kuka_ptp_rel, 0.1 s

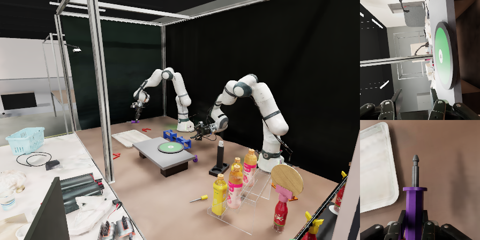R joints -13 16 -34 -133 59 141 -83, 413 -875 93, 40 17 -90, -16 -95 -26, 28. L joints -40 28 -41 -135 112 84 -58, 342 53 196, 100 -7 -6, -6 8 -100, 47. Camera 1284 1222 755, -56 -78 -28, -82 58 0

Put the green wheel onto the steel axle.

R: GRIP(0.0)
L: PTP_REL {A1 -0.64, A2 1.27, A3 0.68, A4 0.50, A5 0.62, A6 -0.67, A7 -0.64}
L: GRIP(47.5)
